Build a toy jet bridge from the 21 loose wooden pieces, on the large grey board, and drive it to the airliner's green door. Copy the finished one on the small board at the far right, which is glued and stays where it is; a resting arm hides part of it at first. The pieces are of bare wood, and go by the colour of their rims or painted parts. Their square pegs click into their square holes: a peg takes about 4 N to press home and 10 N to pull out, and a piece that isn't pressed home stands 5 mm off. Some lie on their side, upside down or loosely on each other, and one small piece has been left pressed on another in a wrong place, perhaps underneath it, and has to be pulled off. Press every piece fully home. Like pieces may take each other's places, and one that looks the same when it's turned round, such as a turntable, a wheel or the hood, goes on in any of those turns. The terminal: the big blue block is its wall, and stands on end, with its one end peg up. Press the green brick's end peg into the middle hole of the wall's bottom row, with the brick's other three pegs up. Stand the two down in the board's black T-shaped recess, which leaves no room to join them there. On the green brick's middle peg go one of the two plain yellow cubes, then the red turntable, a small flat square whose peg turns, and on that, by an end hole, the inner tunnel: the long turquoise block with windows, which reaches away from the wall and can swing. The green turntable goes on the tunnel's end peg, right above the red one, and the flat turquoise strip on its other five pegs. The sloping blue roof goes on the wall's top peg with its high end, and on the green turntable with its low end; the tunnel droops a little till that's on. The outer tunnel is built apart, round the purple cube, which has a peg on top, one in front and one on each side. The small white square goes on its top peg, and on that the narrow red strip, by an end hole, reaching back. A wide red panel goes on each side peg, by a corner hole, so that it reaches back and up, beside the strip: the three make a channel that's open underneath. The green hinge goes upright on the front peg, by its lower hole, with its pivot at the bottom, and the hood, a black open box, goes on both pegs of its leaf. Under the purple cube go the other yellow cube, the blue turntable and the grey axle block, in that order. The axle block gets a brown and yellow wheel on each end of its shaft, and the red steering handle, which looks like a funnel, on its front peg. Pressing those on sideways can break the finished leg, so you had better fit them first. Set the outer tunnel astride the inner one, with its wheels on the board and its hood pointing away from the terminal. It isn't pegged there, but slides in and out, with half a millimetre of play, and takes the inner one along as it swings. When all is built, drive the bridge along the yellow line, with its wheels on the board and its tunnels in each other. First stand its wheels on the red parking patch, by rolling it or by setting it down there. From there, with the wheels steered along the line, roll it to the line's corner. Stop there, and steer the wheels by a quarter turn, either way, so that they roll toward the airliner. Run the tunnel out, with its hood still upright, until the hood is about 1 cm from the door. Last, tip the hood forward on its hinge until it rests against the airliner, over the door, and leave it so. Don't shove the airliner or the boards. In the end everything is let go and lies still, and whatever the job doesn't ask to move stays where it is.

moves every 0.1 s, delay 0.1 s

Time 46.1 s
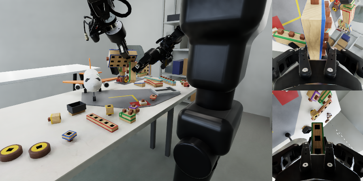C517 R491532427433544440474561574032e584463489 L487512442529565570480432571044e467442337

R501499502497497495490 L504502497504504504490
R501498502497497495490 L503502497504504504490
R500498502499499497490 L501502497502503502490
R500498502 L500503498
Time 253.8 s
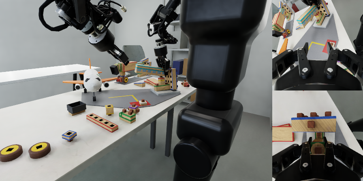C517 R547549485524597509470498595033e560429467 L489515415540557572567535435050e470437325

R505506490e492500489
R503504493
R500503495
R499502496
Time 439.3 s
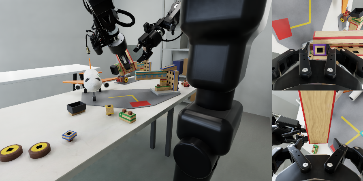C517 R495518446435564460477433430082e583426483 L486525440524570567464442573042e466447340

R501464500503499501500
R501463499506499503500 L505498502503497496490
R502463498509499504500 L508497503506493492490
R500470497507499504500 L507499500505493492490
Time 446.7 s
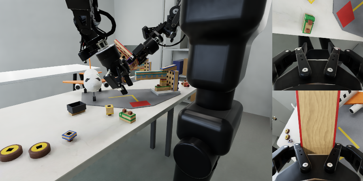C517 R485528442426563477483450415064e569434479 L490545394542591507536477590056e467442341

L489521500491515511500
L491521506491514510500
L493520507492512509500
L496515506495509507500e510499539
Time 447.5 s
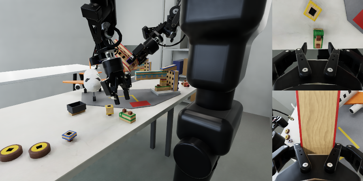C517 R485528442426563477483450415064e569434479 L485558397522596483561500580056e472442367

L499509502498502502500e511498522
L500509502e513496524
L498507503499503503500
L498506503499503503500
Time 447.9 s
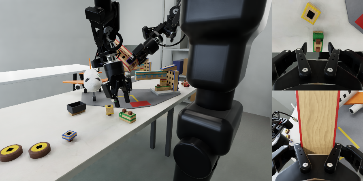C517 R485528442426563477483450415064e569434479 L485561398519596481563503578056e475443373

L499504501
L499502499e504499507
Le504498506
hold
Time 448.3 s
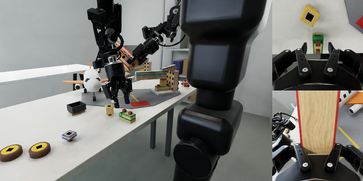C517 R485528442426563477483450415064e569434479 L484562398518596480563504577056e476443375

hold
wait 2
L502509500
L502516499
L502517497
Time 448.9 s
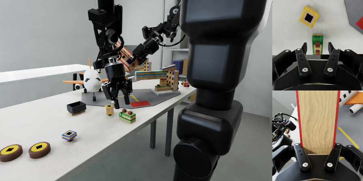C517 R485528442426563477483450415064e569434479 L485564398518596480563504577056e476444376

L501514498
L501512499
L501510499
L501509498
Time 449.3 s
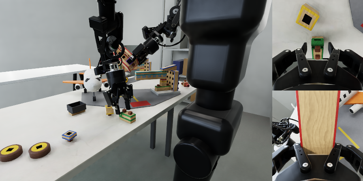C517 R485528442426563477483450415064e569434479 L486569397518596480563504577056e477449377

L500506499
L500506499
L500507499
L501508499
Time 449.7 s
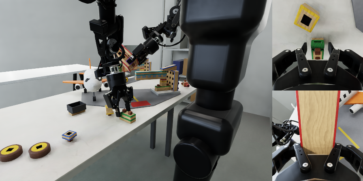C517 R485528442426563477483450415064e569434479 L486571397518596480563504577056e477451378

L500505499499500499460
L500502499500500499460
L499501500500499500460
L500501499500499500469
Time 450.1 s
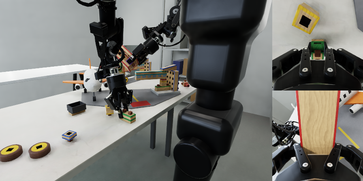C517 R485528442426563477483450415064e569434479 L486573397519596480563504577032e477452378

L500501499500500500469
L499501499500500500469
hold
hold
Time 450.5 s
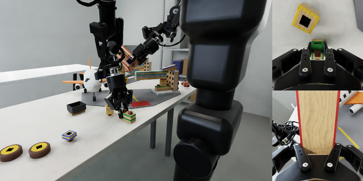C517 R485527442426563477483449416064e570436480 L486573397519596480563504577032e477452378

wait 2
R498499495493503499490
R496498490486506498490
R496498489483508497490
R496498490484508496490
R496497491485507497490 L499486500
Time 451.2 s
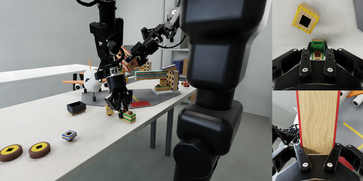C517 R484527438426561472473435429064e571438482 L486573397519596480563504577032e477451377

R496496492485507497490 L499471501501500501490
R498498496489505497490 L497472503
R498497496490505498490 L493474511508500502490
R497496496488506498490 L490471517513500503490
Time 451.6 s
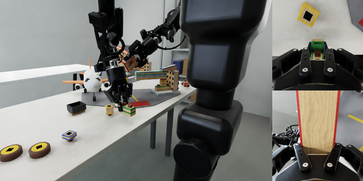C517 R483526435425558468466425444064e572442483 L485563398517597484564501577032e476443375

R498497495489505498490 L490475516512499503490e498473486
R497496497489506497490 L492476516512500503490e499476485
R496495496486507497490 L491472517514502503490
R497496498490505498490 L493478514511501502490
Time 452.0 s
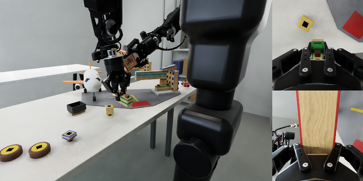C517 R481524433424555464459418461064e574445485 L482552406513599502565490575032e475433368

R498497499490505498490 L494477515512501502490
R497495498487506497490 L495472518515502502490
R498496499490505498490 L495477514511501501490
R497496500490505498490 L496477514511502501490
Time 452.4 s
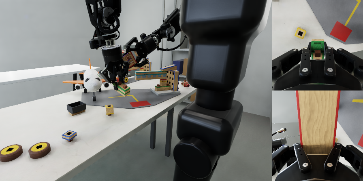C517 R481523433423552462454415476064e576447486 L480543412511598518567479571032e474427360

R497495500486507497490 L497472517514504502490
R498496500490505498490 L497477513511502501490
R498496501490506498490 L498477513511503500490
R497494501486507497490 L499471516515505501490
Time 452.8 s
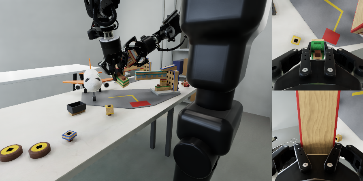C517 R480521433422549461450414494064e578450487 L480533417512594532571469563032e474423353

R499496500490505498490 L498477512511503501490
R498496502490506498490 L499476511511503500490
R498494503486508498490 L502470515514506500490
R499496502490505499490 L500478511510504500490
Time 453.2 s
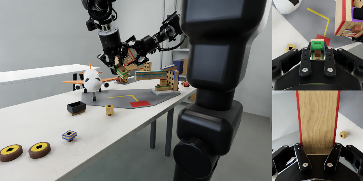C517 R479519434419544461447416515064e580452488 L480521423514586549576459550032e474421344

R500496499493503499490 L501477510510504500490
R499494496492504498490 L502473512512506500490
R499494496494503499490 L501478510510504500490e499503483
R500497498 L501482507508504500490e499504485
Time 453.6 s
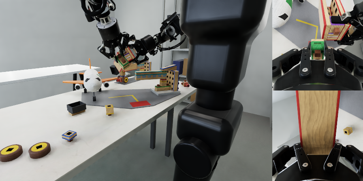C517 R479517433418542461447419524064e581454489 L481512427518579559579453539032e474421339

L502483506508504500490
L501484506508503500490
L501487505506503500490
L501489504505503500490
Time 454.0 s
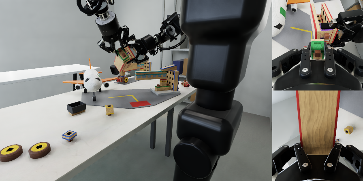C517 R479517433418542461447419524064e581454489 L483506429522573565581449529032e474422335

L500494502
L500495503502500500490
L501495505503501500490
L502494506504502500490
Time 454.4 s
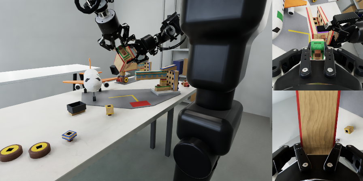C517 R479517433418542461447419524064e581454489 L483504430523570567582449526032e474422335

L502495505503502500490
L502495505503502500490
L501497503
hold
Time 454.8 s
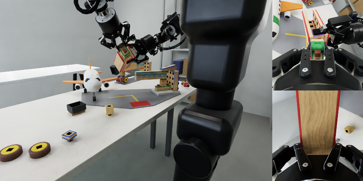C517 R479517433418542461447419524064e581454489 L484502432525568569582448522032e473423335

hold
hold
R501500499 L500499502
R501500498500502499490 L500499503
R501499498 L501500504
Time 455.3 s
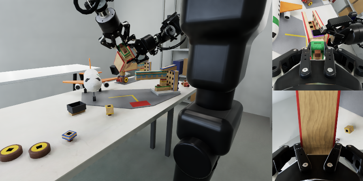C517 R479517433418543462447419525064e581454489 L484502432525568569582448522032e473423335

R500498495 L501501503
R498498496 L502502502
R497498497 L503501500
R496498498 L505501499
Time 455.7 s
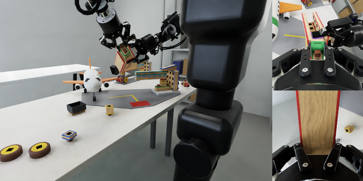C517 R478516432418543463447419526064e580454489 L485503433525568569582448522032e473423336

R495498498 L506500499
R497499498500502499490 L503500500501496501490
R499499499499505498490 L504500500501494502490
R501499497499506497490 L505500500501494502490
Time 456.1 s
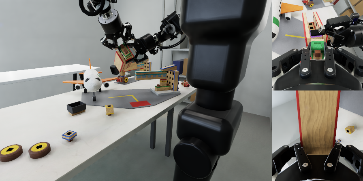C517 R478517432417544465446421528064e580454488 L485503433519568571582450526032e473423335

R501498497498506497490 L505499500501494503490
R501498496498506497490 L504499500502494503490
R501498496499506497490 L504500500502495503490
R502499496499503498490 L503500500
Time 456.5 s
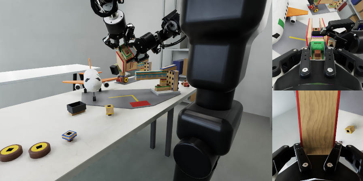C517 R478517433416548473445424536064e579454488 L485503434509567574582453532032e474422334

R503499495 L502499500
R502499498 L501499500
hold
hold
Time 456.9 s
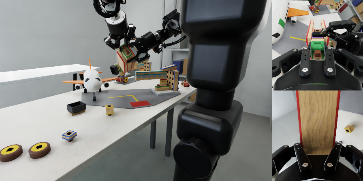C517 R479517432417548473445425536064e579455488 L485503433509567574582453532032e474422334

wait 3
R500499496
R500497494 L499499501
R500497492499497501490 L499500502
R500496490498496501490 L499500502501501500490
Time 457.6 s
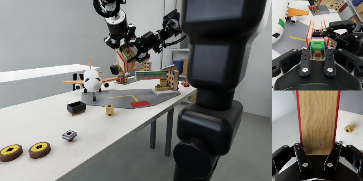C517 R479516431416547472445424536064e579454488 L485503434509566574582453532032e474422334

R500498492499497500490
R501498492499498499490 L500500501501500501490
R501498492498500499490 L500500501501498502490
R501498493500501500490 L500500501500498500490
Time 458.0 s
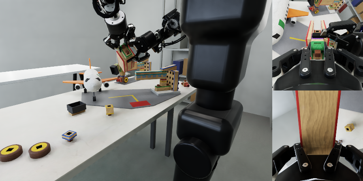C517 R479516431417548473445425537064e578454488 L485503434507566575582453533032e474422334

R501498493501500502490 L501500500498498498490
R500497493501498503490 L500499501498500498490
R500498493501496503490 L500500501499502499490
R500498492499497501490
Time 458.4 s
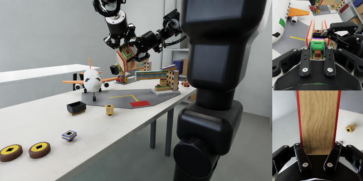C517 R479516431416547474446423535064e578455488 L485503434509567573581452534032e474422334

R501499492498498499490 L500500501502500501490
R501499492498498499490
R501498493
R501497493
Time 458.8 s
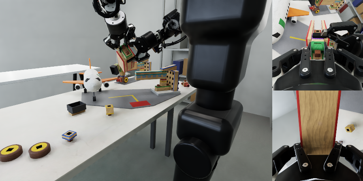C517 R479516431416547473446424535064e578455488 L485503434509567574582453533032e474422334

R501497493 L501499502
R501497493
R501498493
R501498493
R501498493
R501498493
R501498493
R501498493
R501498493
R501498493
R501499496499499500490
R501500499499500500490 L501500501
R501501501500501499490
R501502503
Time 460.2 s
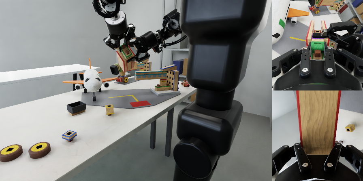C517 R479516431416547473446424536064e579454488 L485503434508566574582453533032e474422334

R500503504
R500503504
R501503503
R501503503
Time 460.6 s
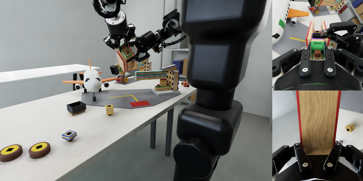C517 R479516431416547473445424536064e579454488 L485503434508566575582453533032e474422334

R500503503
R500503503
R501503503
R500503502
R500502502
R500502502
R500502502
R500502502
R500502502
R500502502
R500502502
R500502502
R500502502
R500502502
R500501500
R500500497
R500500498 L500500500499500500514
L500499500499501500511
L497489489500500500509
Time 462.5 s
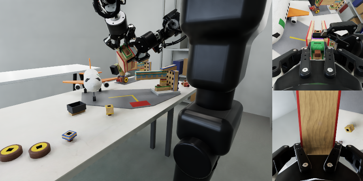C517 R479517432417549474445425536064e578454488 L486503434509567574582452533041e474422332

R500497496 L492480478
R500497496 L492481480
R500497496 L479489488496493500540
R500497497 L468497489491489500540
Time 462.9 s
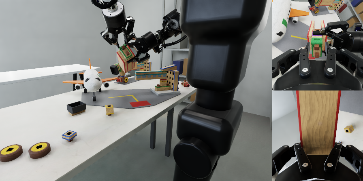C517 R479517431417548474445425536064e578455488 L480498426506570571580454539062e477420325

R500498498 L470497493493491501534
R499500499495499500490 L472506494493493501515
R497503500491498500490 L470516492491492501506
R497506505491499499490 L471519491491491502500
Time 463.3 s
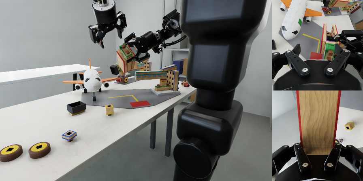C517 R479516429417546468444427540064e579456488 L469500424498576565576459551086e478419326

R497506506491499498490 L474522491491492502500
R498505506490499498490 L474525491492493502500
R498505507490499499490 L474527490492493503500
R498507508490499499490 L474529489492493503500
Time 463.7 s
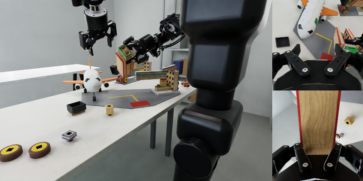C517 R478518430419542460442434548064e581458489 L459510421489582555571468563086e476420332

R498508509490500499490 L475529490492494503500
R498508509491500498490 L476529489492495504500
R500510510490499498490 L477529490493496505500e492513515
R501510512490499499490 L478531490493496505500e491515515
